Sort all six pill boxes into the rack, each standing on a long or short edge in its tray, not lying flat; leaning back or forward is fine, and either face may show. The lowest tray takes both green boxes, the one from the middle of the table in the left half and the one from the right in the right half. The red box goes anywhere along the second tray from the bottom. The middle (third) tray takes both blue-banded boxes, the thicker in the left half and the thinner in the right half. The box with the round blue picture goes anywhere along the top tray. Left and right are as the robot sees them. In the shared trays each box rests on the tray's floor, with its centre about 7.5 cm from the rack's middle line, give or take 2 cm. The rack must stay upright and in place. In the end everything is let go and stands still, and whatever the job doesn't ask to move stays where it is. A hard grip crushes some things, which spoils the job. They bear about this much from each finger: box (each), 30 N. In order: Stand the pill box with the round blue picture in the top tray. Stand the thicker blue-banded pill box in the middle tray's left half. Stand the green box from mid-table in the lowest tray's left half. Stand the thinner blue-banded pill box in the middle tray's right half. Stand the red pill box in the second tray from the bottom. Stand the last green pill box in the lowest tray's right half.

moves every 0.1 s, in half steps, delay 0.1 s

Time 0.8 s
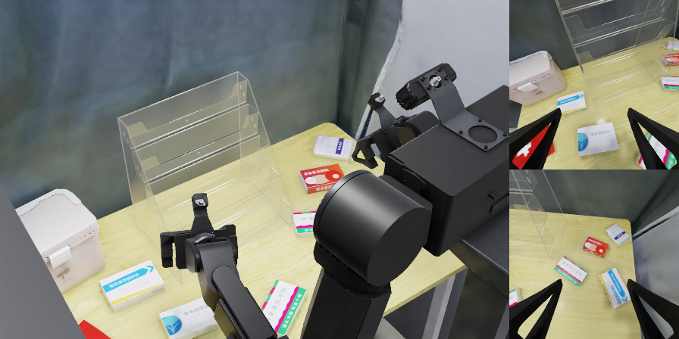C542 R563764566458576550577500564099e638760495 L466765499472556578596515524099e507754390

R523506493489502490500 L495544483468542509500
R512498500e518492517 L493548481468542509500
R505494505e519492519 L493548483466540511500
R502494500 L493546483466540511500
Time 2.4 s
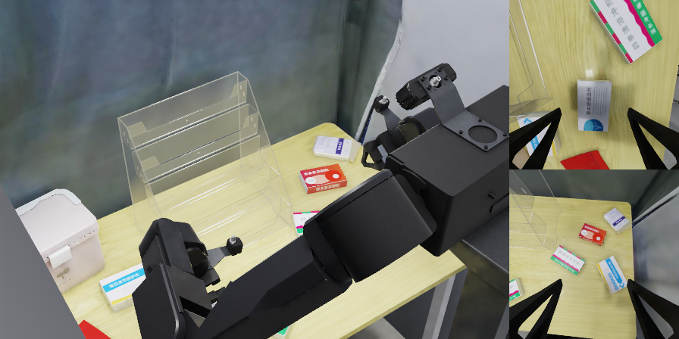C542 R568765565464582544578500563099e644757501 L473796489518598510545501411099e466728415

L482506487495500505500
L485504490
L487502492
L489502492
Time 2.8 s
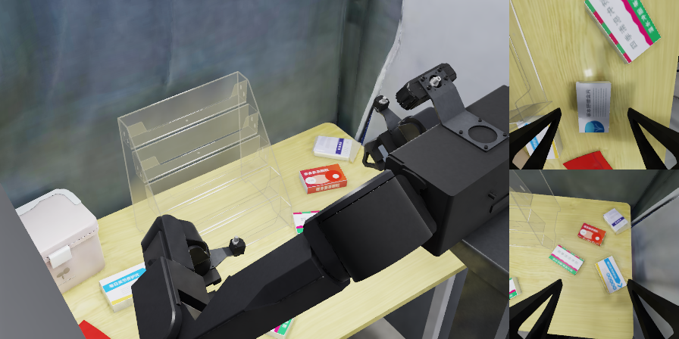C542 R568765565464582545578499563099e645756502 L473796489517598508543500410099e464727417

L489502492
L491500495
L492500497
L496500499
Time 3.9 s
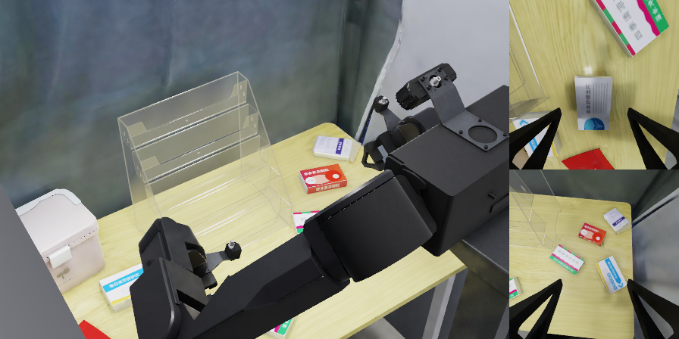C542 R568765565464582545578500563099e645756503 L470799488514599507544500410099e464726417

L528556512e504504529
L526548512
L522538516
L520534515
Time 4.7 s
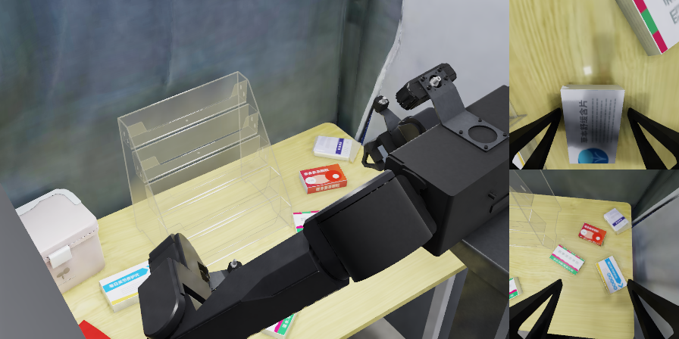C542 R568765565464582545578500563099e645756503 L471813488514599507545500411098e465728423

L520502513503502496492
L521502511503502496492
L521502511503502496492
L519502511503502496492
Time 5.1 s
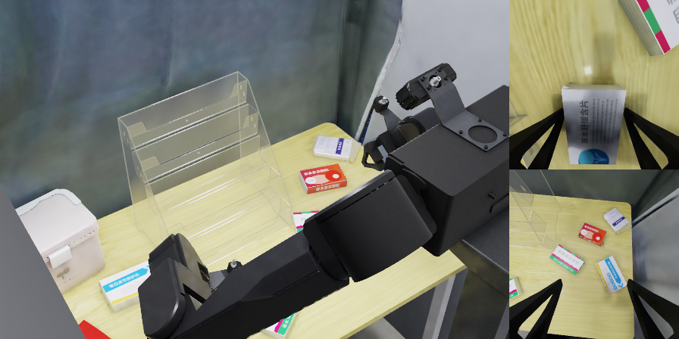C542 R568765565464582545578500563099e645756503 L471813488514599507545500411087e465728423

L516500513502502498492
L509500507500502500492
L506500503500500498492
L502500500500500500492
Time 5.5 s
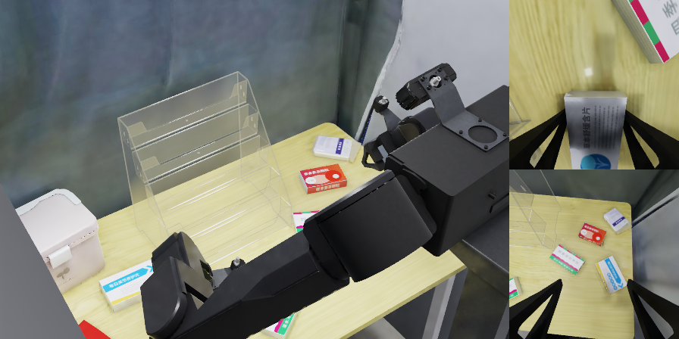C542 R568765565464582545578500563099e645756503 L473813490515599508544500410075e466728424

L502500500500500500492
L502500500500500500492
L502500500500500500492
L500500500500500500495
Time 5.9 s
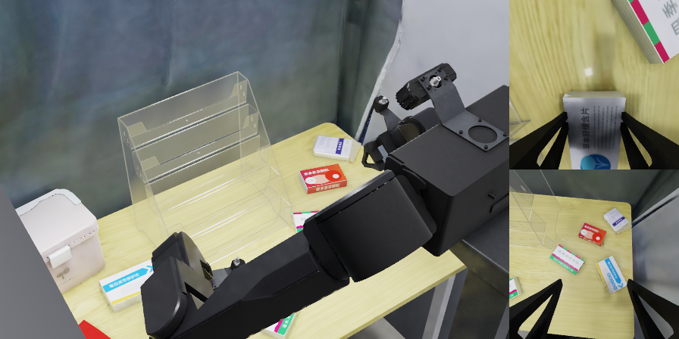C542 R568765565464582545578500563099e645756503 L473813490515599508544500410068e466728424

L500500500500500500495
L500494500500500500506
L500486500
L498464502507496497500
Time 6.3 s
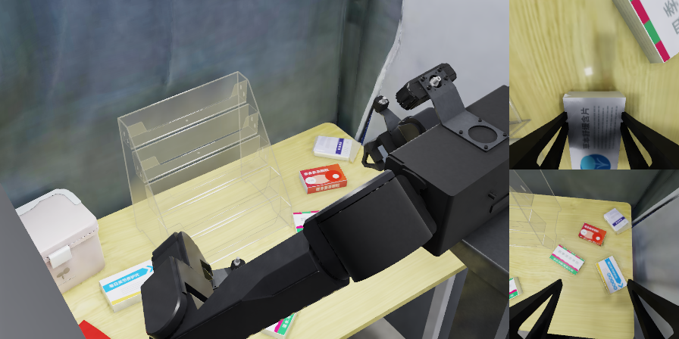C542 R568765565464582545578500563099e645756503 L473812490515599507544500410068e465728422

L494446499510494498500
L484436487514490498500
L481432479517484496500
L483448481512488500500
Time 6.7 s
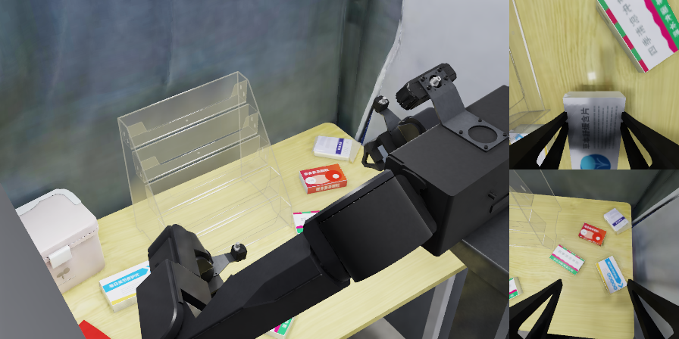C542 R568765565464582545578500563099e645756503 L474802492518597517549506413068e465727418

L488464486508494501500
L493482491
L492494489
L490502486
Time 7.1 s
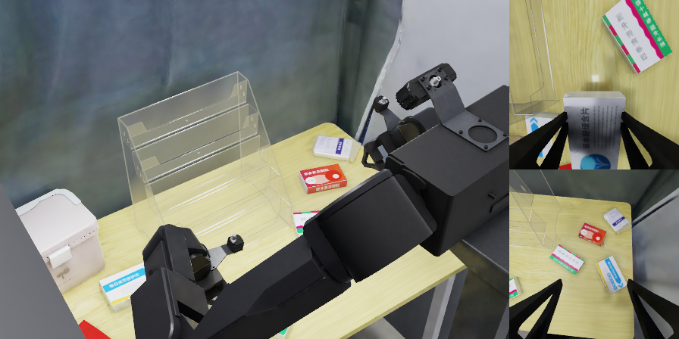C542 R568765565464582545578500563099e645756503 L474796491518596523552510415068e464726411

L490502486
L490502486
L490500486
L491500491
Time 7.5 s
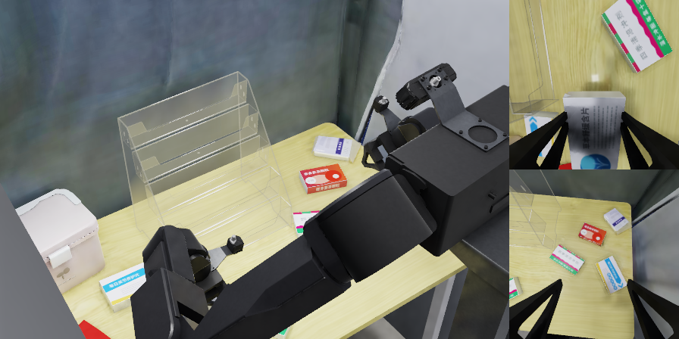C542 R568765565464582545578500563099e645756503 L473796490518596522553510416068e464726411

L495500495
hold
hold
L497490508506496499500
L496480516510492498500
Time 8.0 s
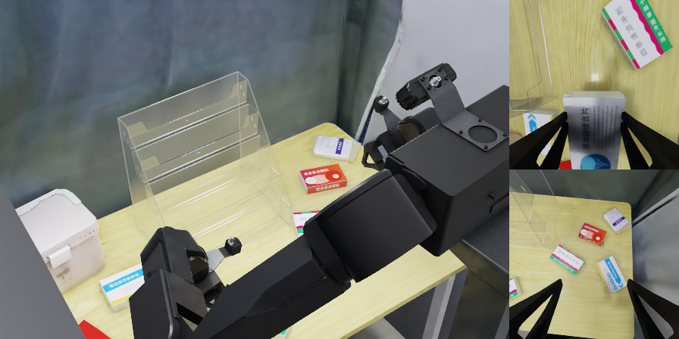C542 R568765565464582545578500563099e645756503 L472795490517596524554511417068e464726409

L493454533519484495500
L489436547529478492500
L485418560538472492500
L486412565540470490500
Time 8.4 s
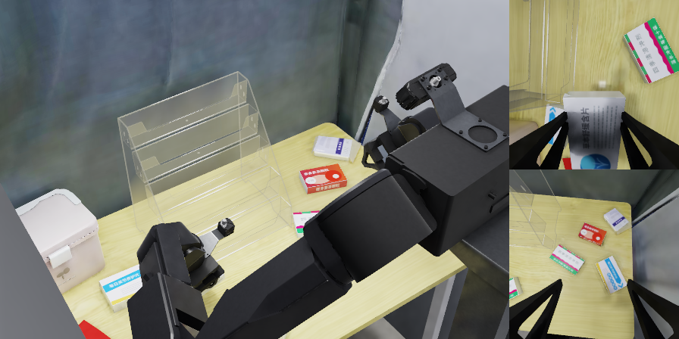C542 R568765565464582545578500563099e645756503 L470786498517589541566521428068e465726406

L487408569542470492500
L493404572542470490500
L499406575544470489500
L506406582547472487500
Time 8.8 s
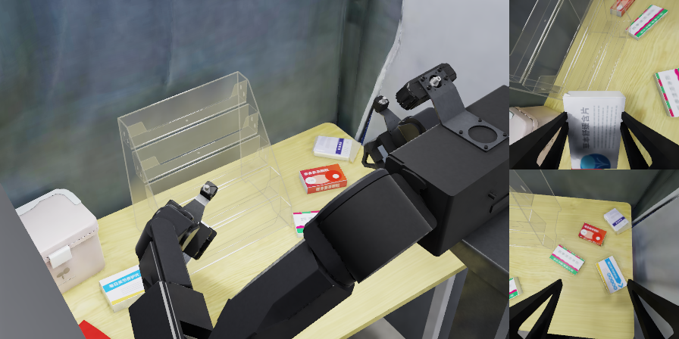C542 R568765565464582545578500563099e645756503 L464767511507573568583534455068e468729403

L510406580545474487500
L504404580545472487500
L502402579547470487500
L504406578544470489500
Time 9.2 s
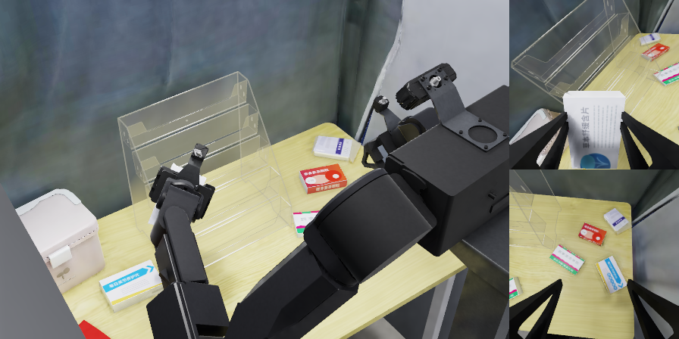C542 R568765565464582545578500563099e645756503 L461748526492548588592537488068e474737408

L507410576542474488500
L507408576542476488500
L501410571540474490500
L499404573542476490500
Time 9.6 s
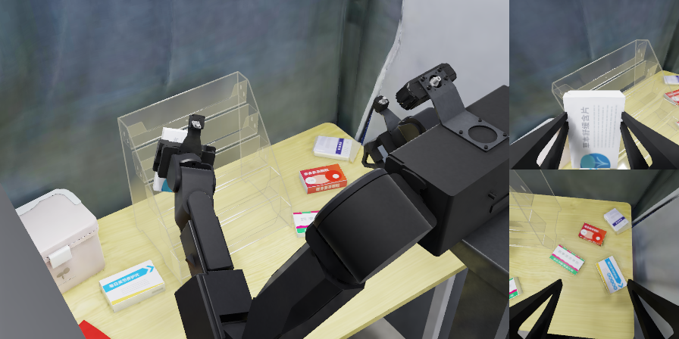C542 R568765565464582545578500563099e645756503 L459732538474524594594529519068e484746421

L499406571540478490500
L495416570536476489500
L495422570536476489500e554502611
L497426572534478489500
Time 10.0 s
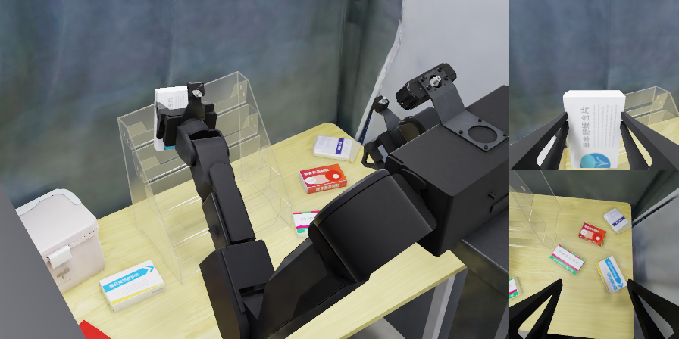C542 R568765565464582545578500563099e645756503 L456712551454496589587514546068e493749441

L493448570528484490500
L487466569521488493500
L479498559509492493500
L481518558503498494500
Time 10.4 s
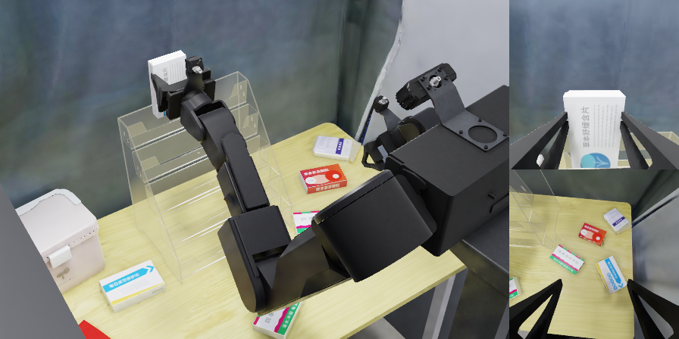C542 R568765565464582545578500563099e645756503 L453704560445484582583502556068e499747455

L483530548e480476525
L485536542e477478517
L498534536493504503500
L493536521
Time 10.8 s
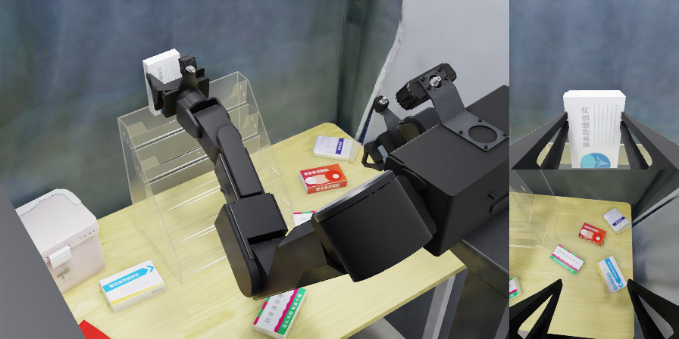C542 R568765565464582545578500563099e645756503 L450709567443484581582499558068e497744459

L494536511
L498538510
L503540509
L503544507
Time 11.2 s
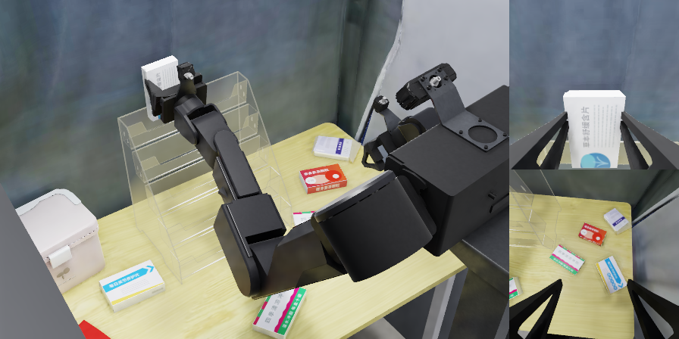C542 R568765565464582545578500563099e645756503 L448714569443483580582500558068e497743459

L506548503e492500489
L508548503e490500488
L505532505
L503522505
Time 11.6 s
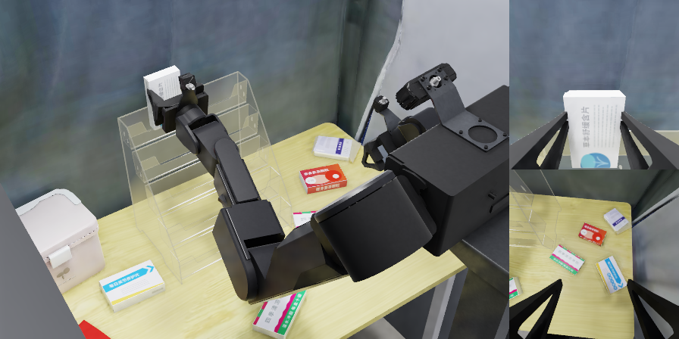C542 R568765565464582545578500563099e645756503 L448720569443484581582500557068e496744457

L505514505
L505512505
L505512505
L505510507
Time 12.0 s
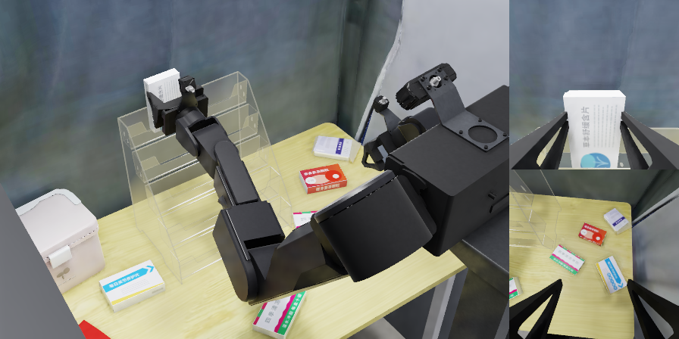C542 R568765565464582545578500563099e645756503 L449721569443484581582500557068e496744457

L503508505
L502504502
hold
hold
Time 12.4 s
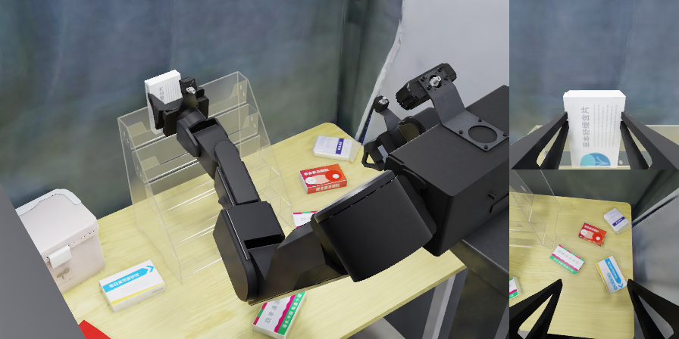C542 R568765565464582545578500563099e645756503 L449722569444485581582500557068e496744457

L502500502500500500525
L500500502500500500525
L502498502500500500515
hold
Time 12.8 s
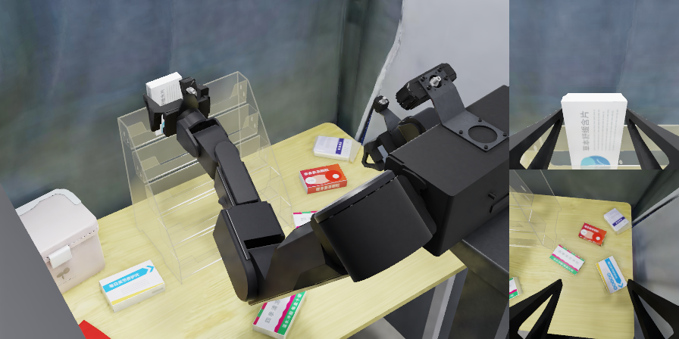C542 R568765565464582545578500563099e645756503 L449723569444485581582501557090e496744457

hold
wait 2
L507496493
L513494484
L526490462502498498500
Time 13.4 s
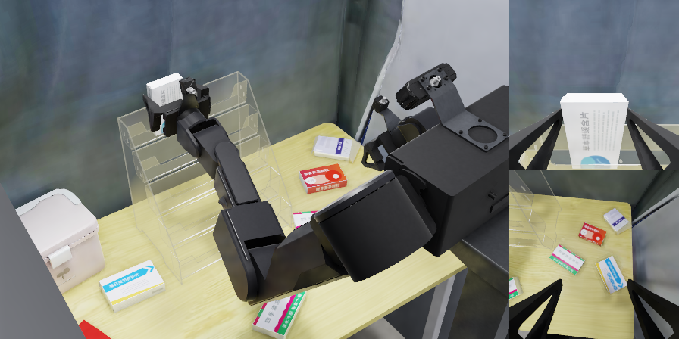C542 R568765565464582545578500563099e645756503 L449723569444485581582500557091e496745456

L533488442
L526498423503492492500
L510506410502482484500
L492526406502472474508
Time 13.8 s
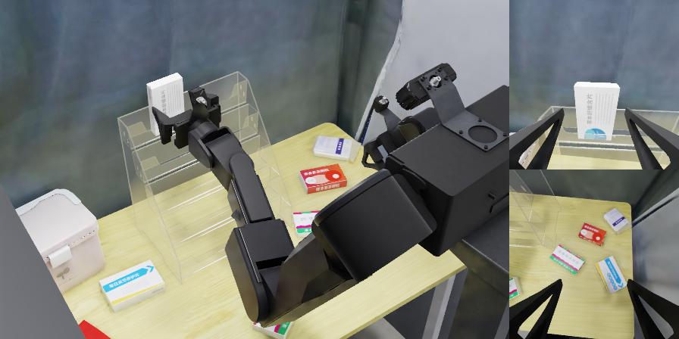C542 R568765565464582545578500563099e645756503 L454724558439490579579496561091e501750449

L478538404503466464508e542528466
L477548410502466460506e540522478
L479546414502466462500
L473552411502462460500
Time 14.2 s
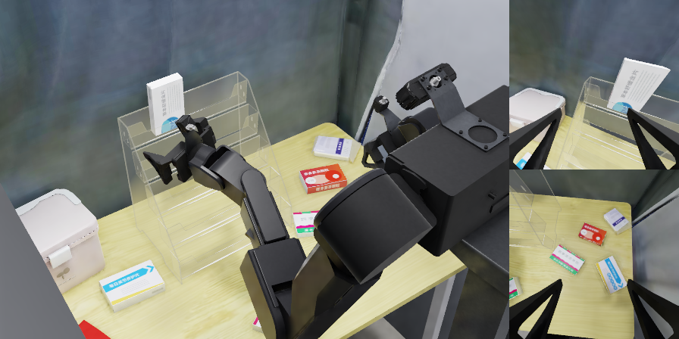C542 R568765565464582545578500563099e645756503 L448737536419513558555478581098e510756443

L472556417502464458500
L465560422502466458500e507504497
L461562427504466458500e490498498
L453562436502470460500
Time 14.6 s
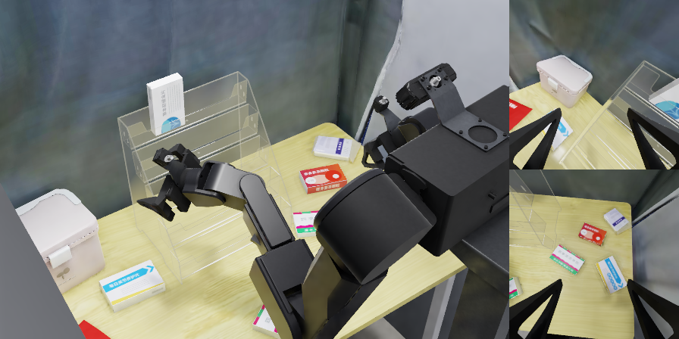C542 R568765565464582545578500563099e645756503 L443749522416537539527466590098e514757443

L437572434501468456500
L434570439501468456500
L438570444499470455500
L451578452497472453500e445476514
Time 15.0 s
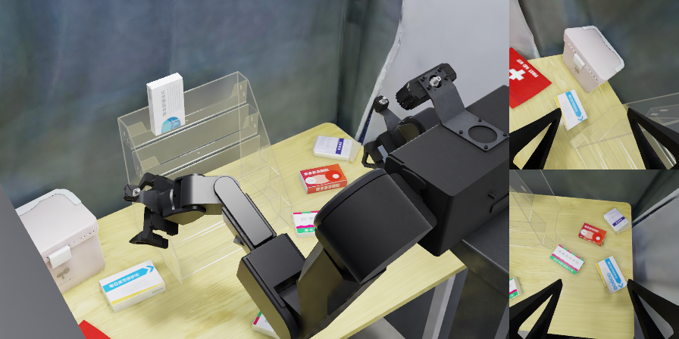C542 R568765565464582545578500563099e645756503 L434765510426564523495461592098e511756445

L458580459497474453500e441472515
L468580473493478452500
L480584485496478447500
L487580492495482451500
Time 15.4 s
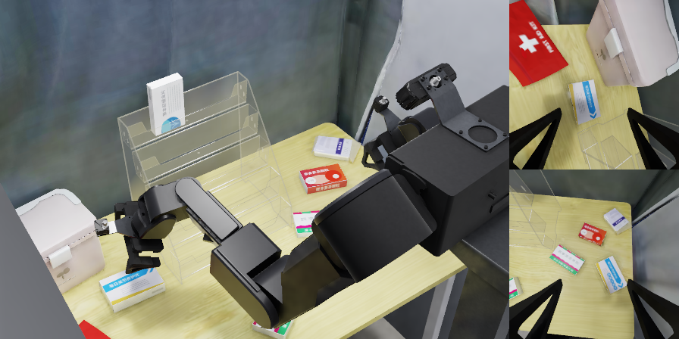C542 R568765565464582545578500563099e645756503 L429781505451586512467469589098e501750449

L488574486495484457500
L490556484495488467500
L492538485495490479500
L495516493498494490500
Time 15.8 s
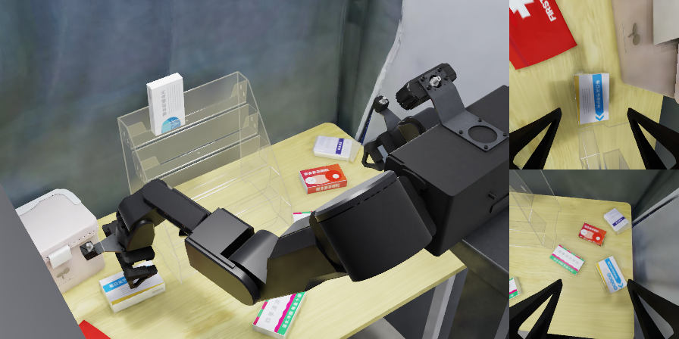C542 R568765565464582545578500563099e645756503 L429794504475597506453482586098e494744455

L495504495
L491496495
L491494495
L490494497
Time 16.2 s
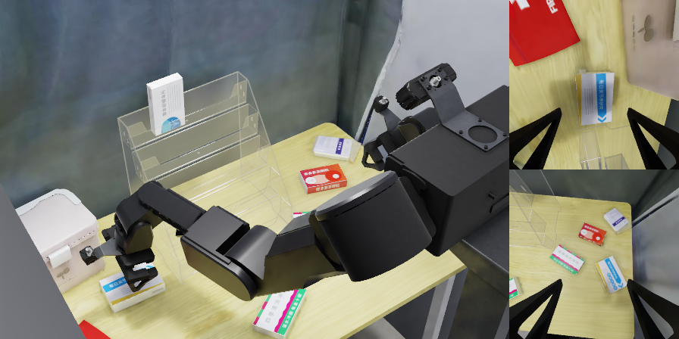C542 R568765565464582545578500563099e645756503 L429796504478597505451485586098e492742456

L488494496
L490494497
L496498497
hold
hold
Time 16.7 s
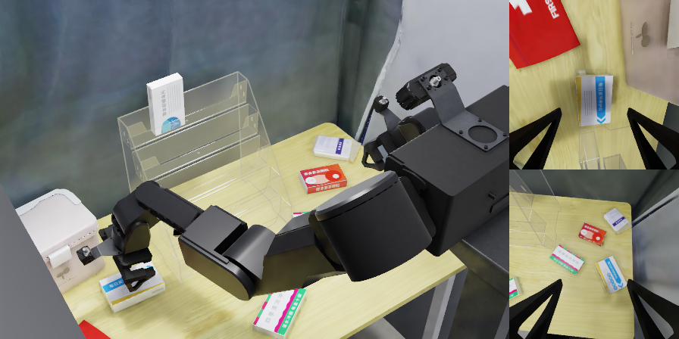C542 R568765565464582545578500563099e645756503 L428795503477597505450484585098e492742456

hold
L498510500
L494520499
L492540499
L488554500500498498500
L490556497
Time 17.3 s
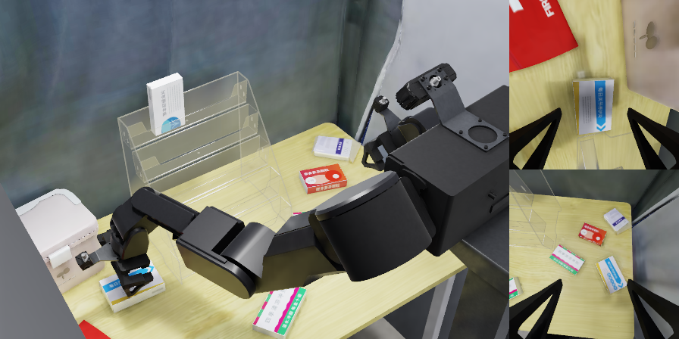C542 R568765565464582545578500563099e645756503 L425801504476597506450482585098e490741457

L495554495
L497546495
L500538498
L502528498
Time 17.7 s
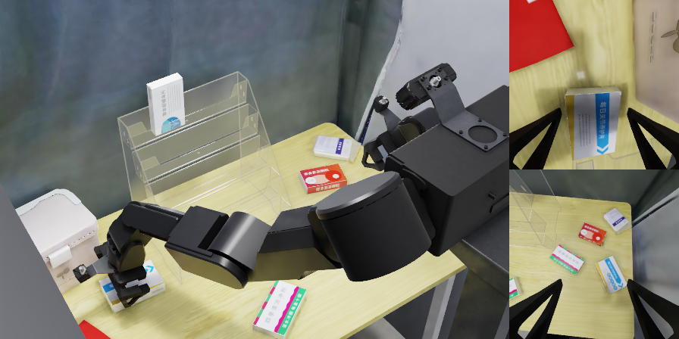C542 R568765565464582545578500563099e645756503 L423809503476597506449483584098e487737458

L504520499
L502510498500500498495
L502504500500500498495
L498500500500500500492
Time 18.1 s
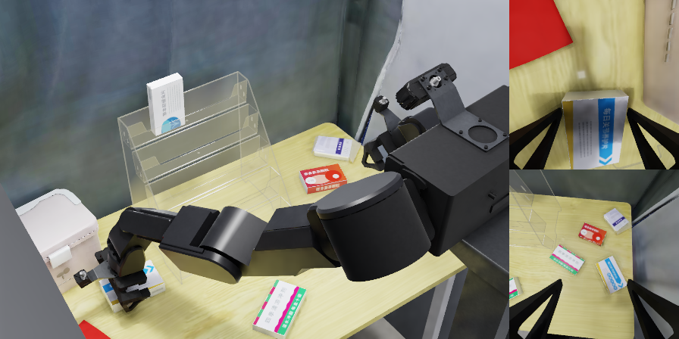C542 R568765565464582545578500563099e645756503 L423812503477597505449484585095e484735458

L500500500500500500492
L498500500500500500492
L498500500500500500492
L498500500500500500492
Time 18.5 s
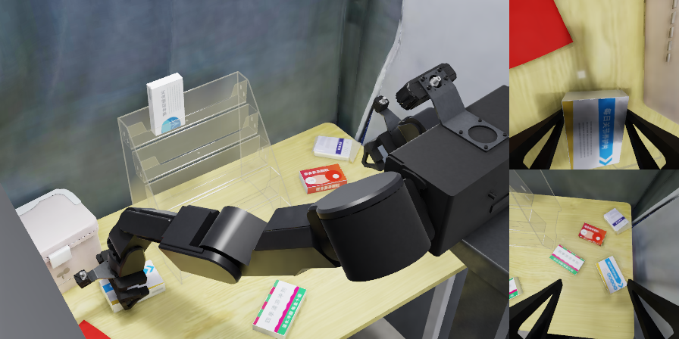C542 R568765565464582545578500563099e645756503 L423813503478597505449484585084e484735458

L500498500500500500492
L500498500500500500492
L498500500500500502492
L500500500500500502495
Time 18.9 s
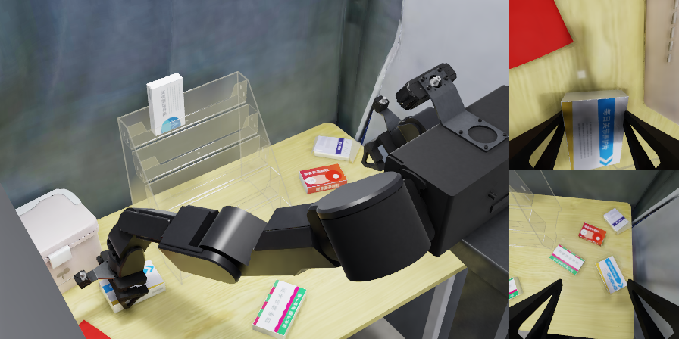C542 R568765565464582545578500563099e645756503 L423813503478597505449484585078e484735458

L500500500500500500495
L502492502500500500506
L504488501
L500464502501504508500
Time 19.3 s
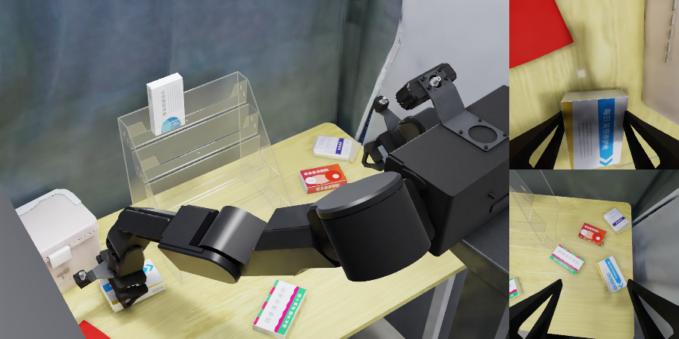C542 R568765565464582545578500563099e645756503 L422810503478597506448483584078e486737458

L508450501500508512500
L515442508503512519500
L514430516507516521500
L504436517507512521500
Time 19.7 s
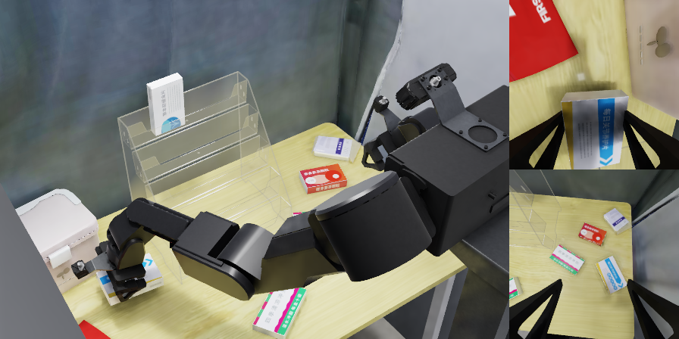C542 R568765565464582545578500563099e645756503 L423800502471595508456479587078e491743454

L502454512505508517500
L510480512503506507500
L515498510
L515508508
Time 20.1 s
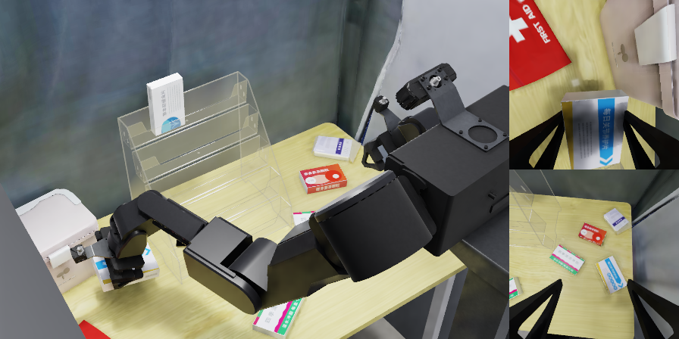C542 R568765565464582545578500563099e645756503 L422793502464593511460474588078e494746452

L515508508
L515508508
L515508508
L513506506
L508504503
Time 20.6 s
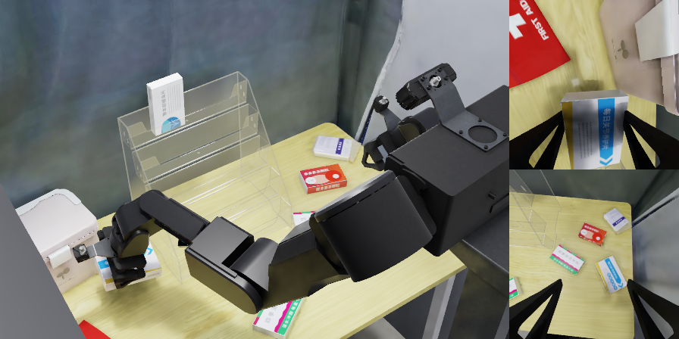C542 R568765565464582545578500563099e645756503 L424794503465593511461474588078e495746452

hold
hold
hold
L500492498501504504500
L501486494505510507500
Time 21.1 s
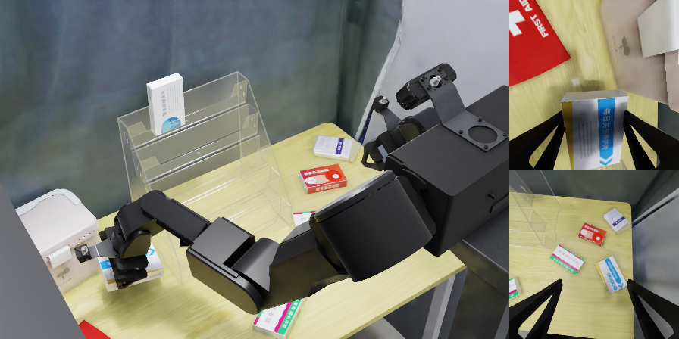C542 R568765565464582545578500563099e645756503 L424794503464593511461474588078e497748450

L501472482509520518500
L495458467510528526500
L489442452513534534500
L478428446516536539500
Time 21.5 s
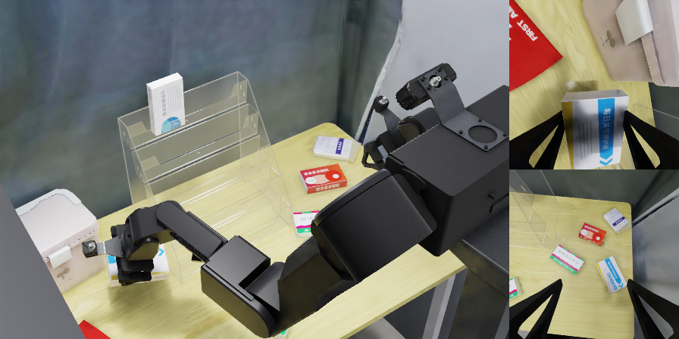C542 R568765565464582545578500563099e645756503 L427790502458587525481464592078e501753441

L484424457518536541500
L491424468516536541500
L499426494516532543500
L499426508517530545500
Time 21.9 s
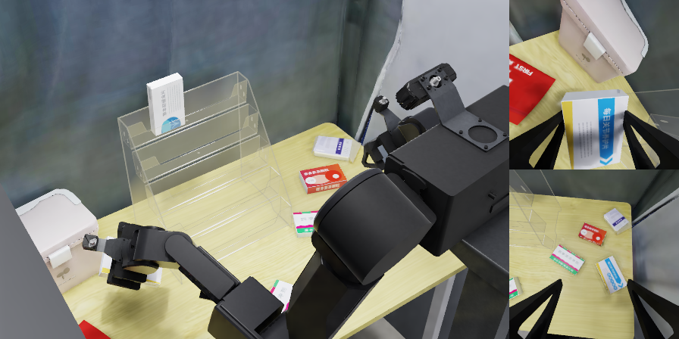C542 R568765565464582545578500563099e645756503 L427777498446569549518453586078e505758423

L511430534520530543500
L510434538517526545500
L517440545514526543500
L521444546512526542500
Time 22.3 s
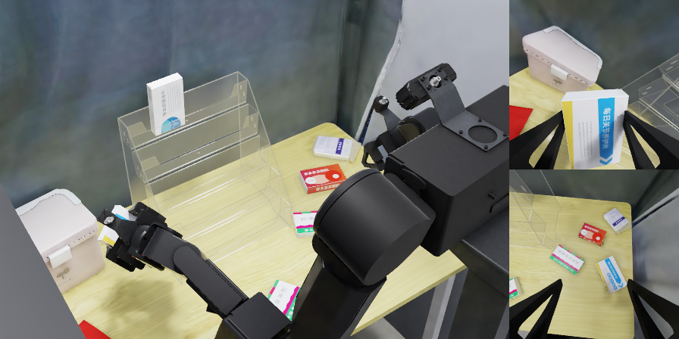C542 R568765565464582545578500563099e645756503 L431761508441538571554453570078e507758415

L533448546510522540500
L540454545506516537500
L555456549507516535500
L561454554507514533500
